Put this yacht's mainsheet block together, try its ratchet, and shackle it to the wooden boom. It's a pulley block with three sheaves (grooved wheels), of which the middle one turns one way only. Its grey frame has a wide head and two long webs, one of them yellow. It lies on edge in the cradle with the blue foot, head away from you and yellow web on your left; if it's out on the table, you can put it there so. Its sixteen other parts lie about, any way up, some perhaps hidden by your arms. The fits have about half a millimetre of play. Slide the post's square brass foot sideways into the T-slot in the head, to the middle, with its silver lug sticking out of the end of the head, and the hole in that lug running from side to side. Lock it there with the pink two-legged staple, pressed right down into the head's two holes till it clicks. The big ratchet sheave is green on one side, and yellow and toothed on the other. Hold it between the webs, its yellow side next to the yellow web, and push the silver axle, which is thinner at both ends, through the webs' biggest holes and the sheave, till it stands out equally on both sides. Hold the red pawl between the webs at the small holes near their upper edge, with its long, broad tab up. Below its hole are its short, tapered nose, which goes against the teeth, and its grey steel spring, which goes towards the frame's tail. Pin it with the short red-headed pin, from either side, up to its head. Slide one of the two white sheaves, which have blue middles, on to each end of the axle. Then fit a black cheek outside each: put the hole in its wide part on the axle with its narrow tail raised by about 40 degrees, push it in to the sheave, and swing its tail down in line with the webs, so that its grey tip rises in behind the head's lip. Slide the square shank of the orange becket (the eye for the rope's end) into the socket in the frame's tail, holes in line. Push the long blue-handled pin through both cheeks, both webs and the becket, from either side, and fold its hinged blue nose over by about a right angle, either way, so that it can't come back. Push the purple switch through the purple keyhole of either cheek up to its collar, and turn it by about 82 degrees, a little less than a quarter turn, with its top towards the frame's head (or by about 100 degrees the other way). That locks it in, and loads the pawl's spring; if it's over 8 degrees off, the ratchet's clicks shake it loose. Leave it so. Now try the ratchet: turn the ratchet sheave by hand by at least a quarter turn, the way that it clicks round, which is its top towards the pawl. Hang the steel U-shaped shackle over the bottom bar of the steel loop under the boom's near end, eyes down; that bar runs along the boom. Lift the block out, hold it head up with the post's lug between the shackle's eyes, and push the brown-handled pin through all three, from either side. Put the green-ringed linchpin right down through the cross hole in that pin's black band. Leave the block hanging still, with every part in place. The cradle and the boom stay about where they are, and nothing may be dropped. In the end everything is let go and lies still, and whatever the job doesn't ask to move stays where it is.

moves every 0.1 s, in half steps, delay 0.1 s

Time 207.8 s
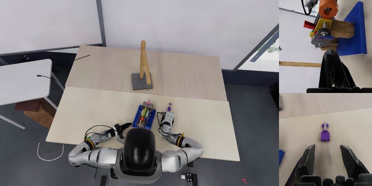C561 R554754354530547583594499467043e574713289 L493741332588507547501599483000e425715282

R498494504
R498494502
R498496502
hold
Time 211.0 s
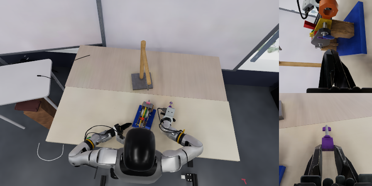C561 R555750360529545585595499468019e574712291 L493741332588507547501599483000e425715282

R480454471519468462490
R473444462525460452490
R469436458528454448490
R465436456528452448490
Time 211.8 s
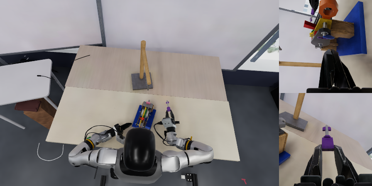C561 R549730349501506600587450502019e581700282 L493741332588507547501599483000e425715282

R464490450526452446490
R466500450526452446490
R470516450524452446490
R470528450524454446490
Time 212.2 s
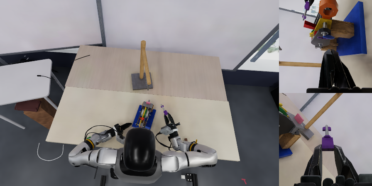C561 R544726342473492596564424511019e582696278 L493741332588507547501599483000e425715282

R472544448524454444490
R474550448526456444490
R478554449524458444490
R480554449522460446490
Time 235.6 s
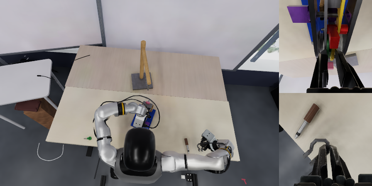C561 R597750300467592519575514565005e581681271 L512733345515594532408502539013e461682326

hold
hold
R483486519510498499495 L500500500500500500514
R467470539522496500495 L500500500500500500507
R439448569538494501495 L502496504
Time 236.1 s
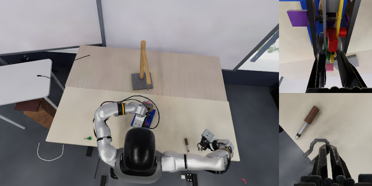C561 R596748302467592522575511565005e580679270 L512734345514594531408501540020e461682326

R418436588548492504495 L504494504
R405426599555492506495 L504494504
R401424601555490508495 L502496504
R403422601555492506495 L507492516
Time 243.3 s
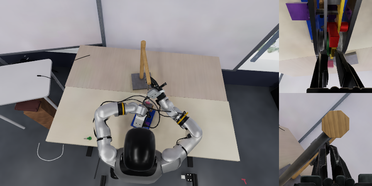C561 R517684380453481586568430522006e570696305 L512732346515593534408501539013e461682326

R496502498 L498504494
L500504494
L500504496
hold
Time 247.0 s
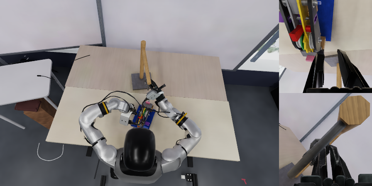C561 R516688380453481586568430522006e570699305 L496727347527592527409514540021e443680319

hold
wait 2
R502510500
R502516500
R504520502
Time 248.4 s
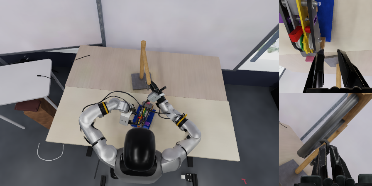C561 R518694380453481586568430522006e570701304 L496727347527593527409515540021e443681319

R498502500500500500505
hold
hold
hold
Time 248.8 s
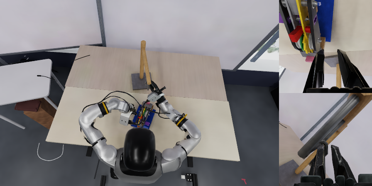C561 R518694380453481586568430522011e570701304 L496727347527593527409515540021e443681319

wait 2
R504502496
R507504489
R509502483
R509500479
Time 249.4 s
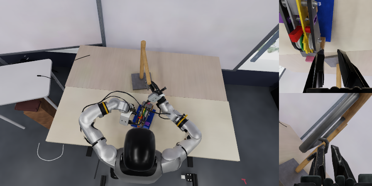C561 R519695379453482587568430522010e571701303 L496727347527593527409515540021e443681319

R514502467
R519504457
R517508459504492500529
R512512467504486498529
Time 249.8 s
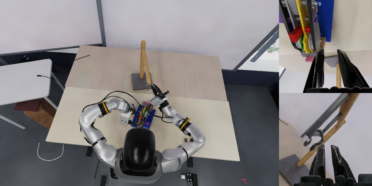C561 R523697374454482587568430522016e575701298 L496727347527593527409515540021e443681319

R523528464505480492517
R537542459505474488500
R540552445511466479500
R539554433514458475500
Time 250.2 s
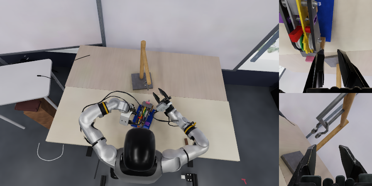C561 R528703368443483580561426527038e578701292 L496727347527593527409515540021e443681319

R530554422523452462500
R522552414529448456500
R514544419531450456500
R515540425525456460500
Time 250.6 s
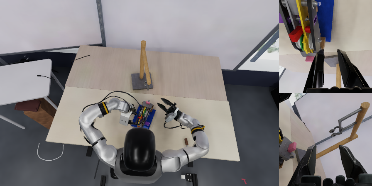C561 R533712355420487558534410528038e578703290 L496727347527593527409515540021e443681319

R515534437519464464500
R516526445518468469500
R518526449516468469500
R522526450514470467500
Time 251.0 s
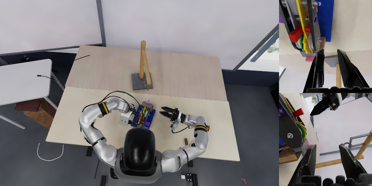C561 R534717344407498537510402519038e576705292 L496727347527593527409515540021e443681319

R528538444509466459500
R527546436505462458500
R534546441501462452500
R538546447498464450500
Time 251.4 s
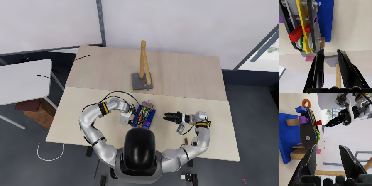C561 R539721335403517519485402511038e577698294 L496727347527593527409515540021e443681319

R539546455495470452500 L517502511500500502540
R541546459489476455500 L534504522500500502540
R549552458484476449500 L550504532502498504540
R561560455480474439500 L557504542506496506527
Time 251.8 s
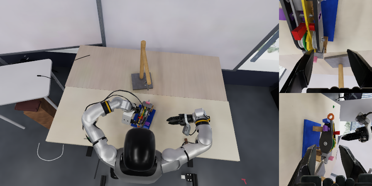C561 R545726329411545502455411505038e577689295 L500728348527593526410515540061e447681321

R573568451473476432500 L562504548507496508514
R580574448471480426500 L562504552507496508500
R581572450470482424500 L552502548506496506500
R583566456472482422500 L543500545506496506500
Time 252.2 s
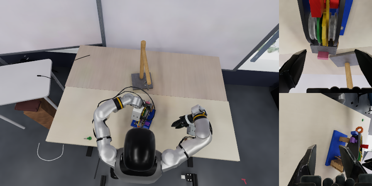C561 R556736323437576483423436503038e574681299 L513729354524593527409512540081e461682326

R583560460472482422500 L529498536506496506500
R584556464474482422500 L520496527506498504500
R576546468477484429500 L505496518504498504500
R566538471481486437500e480516528 L503496510
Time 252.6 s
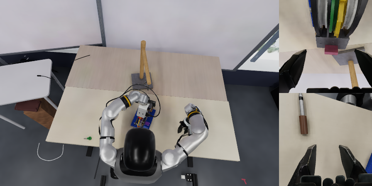C561 R569747317479591465403477498038e570682304 L518730359522593529408510538081e470682327

R551524482489492455500e482508521 L500496504
R535516483492496469500 L500496502
R525508488495500482500 L500494502
R513504491495502490500 L500494502
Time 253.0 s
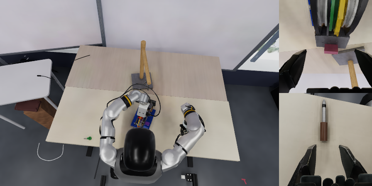C561 R576751314504591459400501492038e568684307 L519730360521593529408509538081e471682326

R510500495498502494500
R510500495
R510500493
R510500493
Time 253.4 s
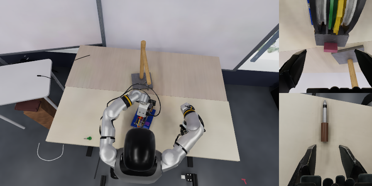C561 R576751314506591458400503492038e568684307 L518729360521593530408508538081e471682326

R510500493
R506500496
R504500498
hold
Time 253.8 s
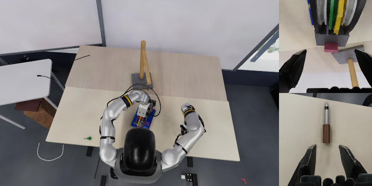C561 R577751314507590457400504493038e568684307 L519729360521593530408508539081e472682326

hold
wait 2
R502522494 L498526500493502511500
R505542486 L496550500485502521500
R503546488 L492550505487500519500
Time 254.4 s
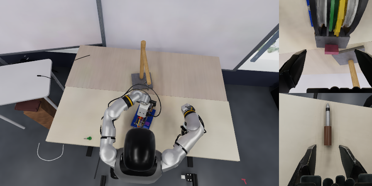C561 R578754312507589456400505493038e568686307 L519732359518595527409506540081e474683326

R502536496504500502500 L483536513493494513500
R500524500e492502507 L483530513497496508500
R500518500e491498509 L491530509
R500510500 L489520509
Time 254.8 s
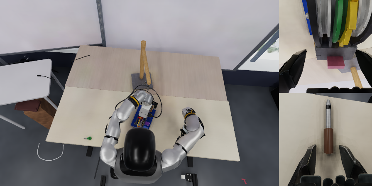C561 R578760310506590457400504493038e569689307 L520738360512597523409501541081e483686324

R502506498 L486512507
R500502502500500498468 L490508503498496500466
R500502502500500498468 L492508501498498500466
R504502502500498498481 L492506501498498500479
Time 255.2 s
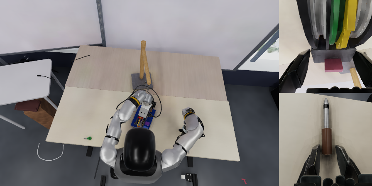C561 R578760310506590457400504495021e568688307 L519739361511597524408500540065e484686324

R502502500500498500492 L496506498498498500484
R502502500500498500492 L496506498498498500484
R502502500500498500492 L496506498498498500484
R500488504 L498498498
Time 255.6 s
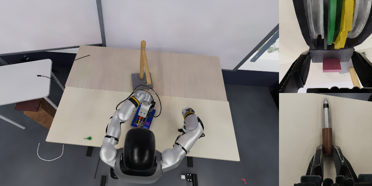C561 R578760310506590457400504495016e568688308 L519739361511597524408500540063e484686324

R500474506 L498490498
R498450506 L498476498
R498434502 L500462498
R498452496 L502464498
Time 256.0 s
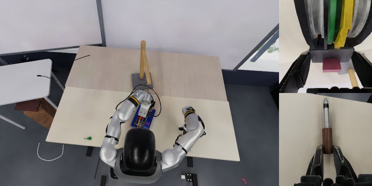C561 R579755312507591458400505493016e568685307 L518738361511597522408502538063e484686324

R499478492e494480500 L502474502
R498494494e494490504 L502482504
R494496500 L504482506
R494498498 L504482506
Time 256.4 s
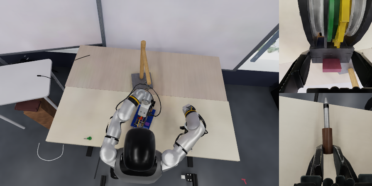C561 R579751311508590457400506493016e567681307 L518737360510597521408501539063e484685324

R494498500 L502482506
R496498502 L502488504
R498498502 L502494502
L500496502
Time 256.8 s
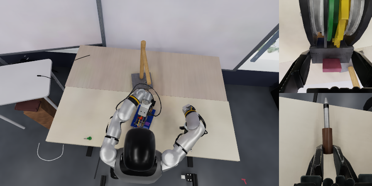C561 R579751311507590457400504493016e567681307 L518735360510597522408501540063e484685324

L500496502
hold
hold
hold
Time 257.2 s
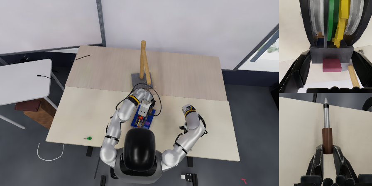C561 R578751311507590457400504493016e567681307 L518734361511597523408501539063e483684324

hold
L498486496512500495490
L497472492525500488490
L498464478537502485490
L500466472541504487490
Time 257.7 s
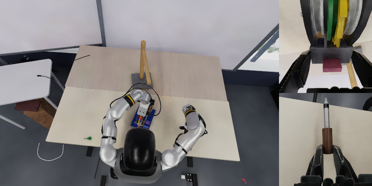C561 R579751311507590457400504493016e567681307 L518730361516594531407503538063e474682326

L500466468543504487490
L498466468543504487490
L496466466543502485490
L494464466543502483490
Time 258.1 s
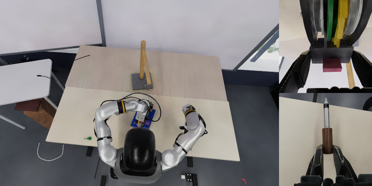C561 R579751311507590457400504493016e567681307 L516723357523581554408501538063e461681326

L494462470537502483490
L496458474533502486490
L497446482527502488490
L497434488523500488490
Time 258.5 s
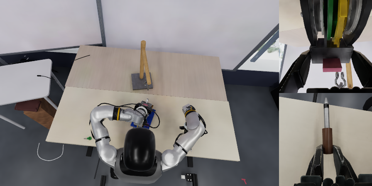C561 R579751311507590457400504493016e567681307 L514718351529567568408500540063e455682325

L500448494515500491490
L508470495507502491490e498484496
L508488495504502494490e500490498
L506494500502500494490
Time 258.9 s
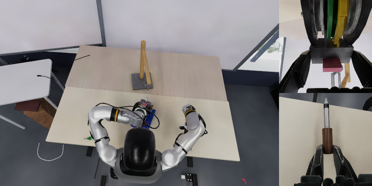C561 R579751311507590457400504493016e567681307 L513711350530561573408498539063e454679324

L506498498
L506494500
L506494500
L504498500
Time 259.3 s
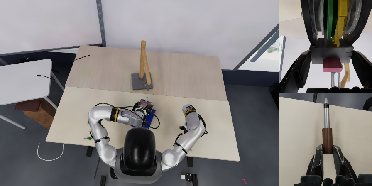C561 R579751311507590457400504493016e567681307 L514711350530561574408499539063e454678323

hold
hold
hold
hold
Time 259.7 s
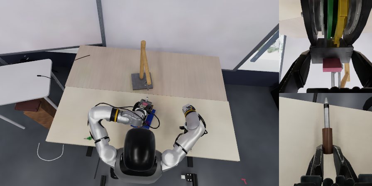C561 R579751311507590457400504493016e567681307 L514711350531560574408500539063e453679323

hold
R495494510510512503490 L486490501504498500490
R489490521521524509490 L472480504508496499490
R482488527527534514490 L462474505510492499490
R480488530527534514490 L462472505512492501490
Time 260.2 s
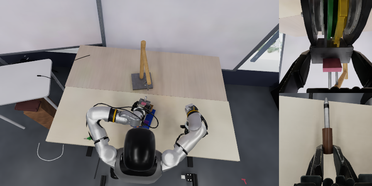C561 R578750313501593463400502503016e569680305 L511709351530558576407500537063e451678322

R480488532527534514490 L464474505512492501490e474476480
R480488532529534516490 L463474509514492501490e474474478
R478488534529534516490 L461484519516488501490
R479486536529534516490e514486469 L462496525518486501490
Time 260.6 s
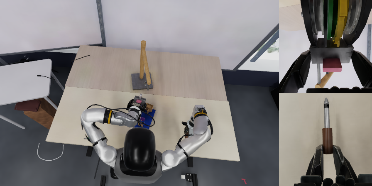C561 R576747318488597480403493523016e572678300 L504704352526551582405497532063e446675319

R477486536529534516490 L465502539526482500490
R480488534529534516490 L461510549530478502490
R476488534527532518490 L466516559532476502490
R475484538527532518490 L470516562534476500490
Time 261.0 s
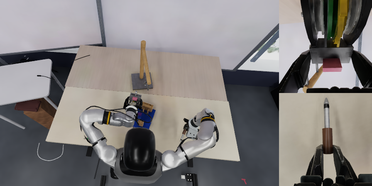C561 R575744324479598502411480541016e575676293 L499705359518539590403494522063e445679319

R475480542528532520490 L475518564536476499490
R473476546528532522490 L477518564536476499490
R474472550528530522490 L485516565536478499490e536540519
R474466554530530524490e510510471 L489514565538476499490e541540519
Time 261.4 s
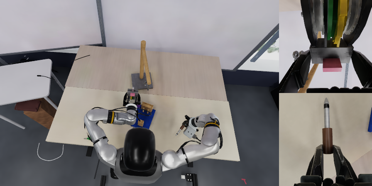C561 R572741331472593523423464553016e578676287 L495710369505522597401492507063e448687323

R472460560528528526490e509510481 L503510564538480497490
R469450572530526528490 L510506561536482497490
R466442581530520530490 L522494549530486498490
R472442578526518530490 L529486538524490496490
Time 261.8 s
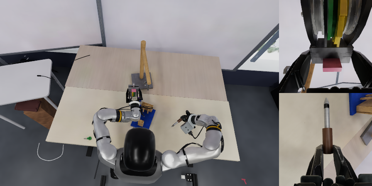C561 R569735340465584542438446557016e579677284 L497714379495503600400495495063e457696326

R477450566522514526490 L526486526518494497490
R475446564520514527490 L524486522514496497490
R469444566518514529490 L525486518512498499490
R465442573516514531490 L529486516512498499490
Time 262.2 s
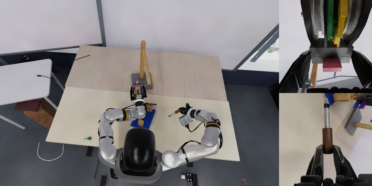C561 R565727351458573554451432555016e578677288 L503713384492495600400497492063e466699326

R463442571514516529490 L525488512510498499490e540496499
R461440569512516529490 L519488511508498499490e534492500
R459440567510516529490 L515492509506498500490
R470452550508512522490 L509494507
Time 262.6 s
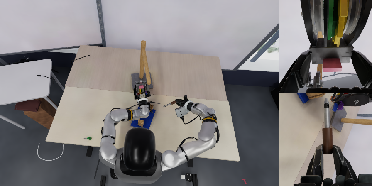C561 R559720362453564561466423554016e575677294 L508713385492491599400499492063e472700326

R465454549504514522490 L512490505
R460452553502516522490 L514492505
R448446558502514526490 L518492503
R461456543502512522490 L512490503
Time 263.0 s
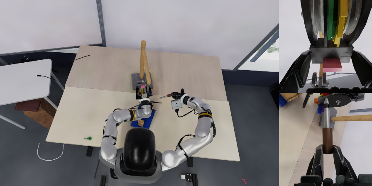C561 R553714370452559565478421556016e573676298 L511713385492491599400500492063e475701325

R469460538503510520490 L512490505
R473460536503510518490 L514490505
R470460534503508518490 L516490503
R476466528501508516490 L510490503
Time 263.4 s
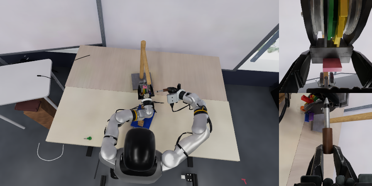C561 R547711376451556566487420558016e570676302 L514713385492491599400500492063e478702325

R480466524503508514490 L508490503
R485472515503506510490 L506490504
R487474513503504510490 L502490504
R481478511503500510490e498506504 L500490504
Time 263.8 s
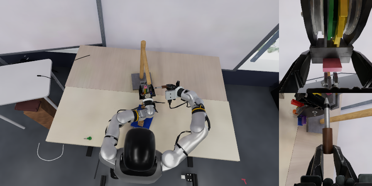C561 R545708379452555568492420559016e568676304 L515713385491491599400500491063e479702324

R481476515503502512490 L500490502
R485476515503504510490 L500490502
R483476515503504510490 L500490502
R489478511503502510490 L500490502
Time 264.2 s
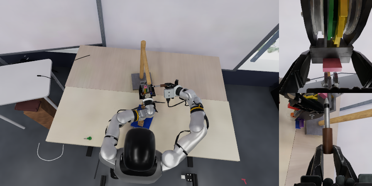C561 R543707381451554568495420560016e568676305 L515713386491491599400500491063e479702324

R490478507505500508490 L500494502
R494480504504500506490
R492484503502500506490
R492484503502500506490
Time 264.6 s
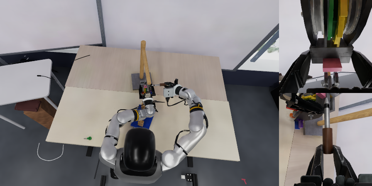C561 R543706382451553569496420560016e567676305 L515712386491490599400499491063e480701324

R492484503502500506490
R492486503502500506490
R496490500
R498496500
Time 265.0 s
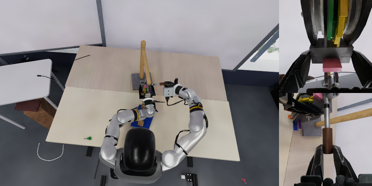C561 R542705382450552569498419559016e567676305 L515712386491489599400499491063e480701324

hold
hold
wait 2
L503498492
L507498485500502502490
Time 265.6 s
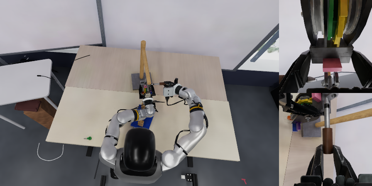C561 R542704382450551569498419559016e567676305 L515712386491489599400499491063e480701324

L509500481
L505500484
L497498490
L494498494
